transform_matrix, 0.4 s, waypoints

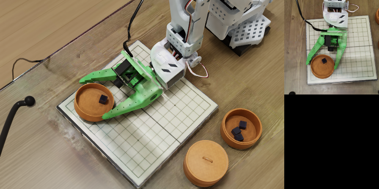R 274 -23 38, 98 -5 -18, 6 100 0, 60. Camera 396 202 567, -30 -34 -89, -75 66 0
matrix: -0.182 0.055 0.982 0.274 0.012 0.998 -0.054 -0.023 -0.983 0.002 -0.182 0.038; gripper: 0.060

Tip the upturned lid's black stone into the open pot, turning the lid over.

matrix: -0.188 0.053 0.981 0.273 0.019 0.999 -0.051 -0.022 -0.982 0.009 -0.189 0.039; gripper: 0.054
